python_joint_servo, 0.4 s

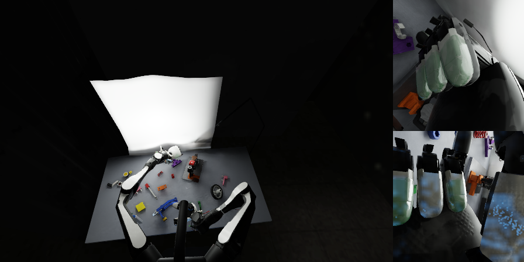R joints -44 -86 22 97 77 -19, 225 74 124, 76 63 14, -31 17 93, 33, tips 44 98 65, 48 43 74, 19 76 -1, 32 72 -13, 47 73 -29. L joints 22 -87 111 105 -27 -9, 591 122 54, -1 2 -100, 61 -79 -2, 68, tips 11 -117 68, 16 -26 77, 9 -76 -4, 27 -74 -14, 44 -77 -30. Camera -43 -41 1200, 63 -2 -78, -2 -100 1
right.servo_j([-0.766, -1.505, 0.380, 1.692, 1.341, -0.334])
right.gripper.move(0.033)
right.move_thumb(0.044, 0.098, 0.065)
right.move_index(0.048, 0.043, 0.074)
right.move_middle(0.019, 0.076, -0.001)
right.move_ring(0.032, 0.072, -0.013)
right.move_little(0.047, 0.073, -0.029)
left.servo_j([0.385, -1.526, 1.943, 1.830, -0.464, -0.162])
left.gripper.move(0.068)
left.move_thumb(0.011, -0.117, 0.068)
left.move_index(0.016, -0.026, 0.077)
left.move_middle(0.009, -0.076, -0.004)
left.move_ring(0.027, -0.074, -0.014)
left.move_little(0.044, -0.077, -0.030)

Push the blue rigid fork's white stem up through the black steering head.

right.servo_j([-0.828, -1.805, 0.542, 1.718, 1.366, -0.013])
right.gripper.move(0.029)
right.move_thumb(0.044, 0.099, 0.065)
right.move_index(0.048, 0.043, 0.075)
left.servo_j([0.380, -1.527, 1.946, 1.823, -0.461, -0.161])
left.gripper.move(0.065)
left.move_thumb(0.011, -0.118, 0.068)
left.move_index(0.016, -0.025, 0.077)
